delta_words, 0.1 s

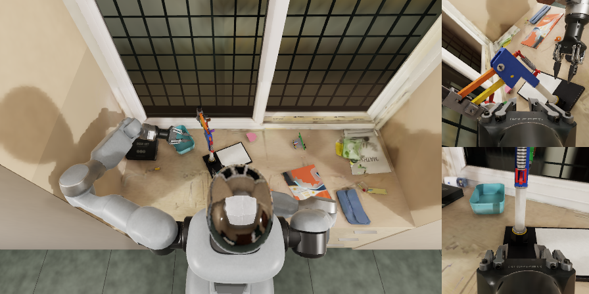R -43 1235 593, -36 52 77, 90 -1 43, 48. L -174 1069 680, 85 50 15, -23 61 -76, 22. Camera 1309, -2 86 50, 100 2 0

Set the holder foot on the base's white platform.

R right 22 up 17 near 23 tipnear 2 ccw 3 tipright 2 close 1 L tipaway 0 open 1
